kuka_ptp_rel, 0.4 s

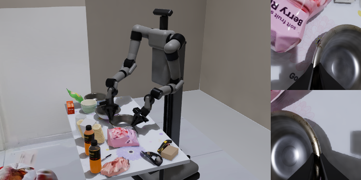R joints -13 -5 -29 -71 9 50 -19, 546 104 53, 28 57 -77, 62 -72 -32, 9. L joints 26 2 20 -123 16 61 -14, 476 255 53, 68 -18 -71, 17 -91 39, 8. Torso joints 695. Base. Camera 1311 1481 828, -54 -77 -34, -82 57 0

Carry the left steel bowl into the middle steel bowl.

R: PTP_REL {A1 0.66, A2 0.79, A3 -0.13, A4 -2.56, A5 0.89, A6 1.67, A7 0.87}
R: GRIP(0.0)
L: PTP_REL {A1 0.02, A2 -0.19, A3 -0.08, A4 -1.23, A5 0.13, A6 1.25, A7 0.36}
L: GRIP(0.0)
